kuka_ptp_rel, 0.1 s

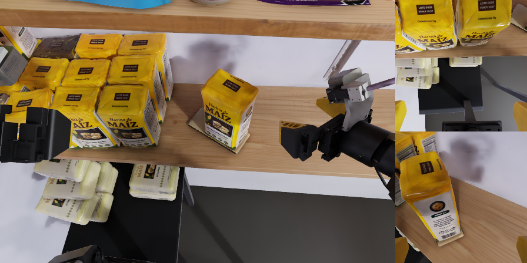R joints -6 59 40 -14 -41 -18, 312 -152 213, 70 59 -40, 62 -78 -7, 94. L joints 22 63 91 -92 11 20, 191 271 305, 47 -2 -88, -1 -100 1, 94. Camera 59 0 569, 49 10 -87, 11 -99 -6

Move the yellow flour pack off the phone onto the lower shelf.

R: PTP_REL {A1 1.19, A2 4.38, A3 -1.36, A4 8.85, A5 -2.30, A6 0.17}
